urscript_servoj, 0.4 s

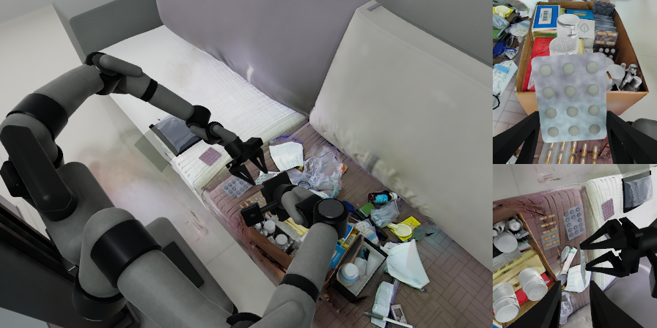R joints -62 74 -57 -106 -22 -61 -35, 375 -149 281, 3 60 -80, 12 79 60, 24. L joints -74 33 -98 -82 69 -12 -32, 442 -44 170, 9 -87 -49, -98 -16 10, 57. Camera 69 -431 1042, 36 43 -83, 77 -64 0
servoj([-1.0766, 1.2840, -0.9864, -1.8458, -0.3846, -1.0645, -0.6091]) # right
rq_move(187) # right
servoj([-1.2875, 0.5697, -1.7027, -1.4385, 1.2089, -0.2066, -0.5553]) # left
rq_move(94) # left

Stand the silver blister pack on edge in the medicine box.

rq_move(188) # right
servoj([-1.3069, 0.5960, -1.7126, -1.5543, 1.0974, -0.3235, -0.6552]) # left
rq_move(105) # left
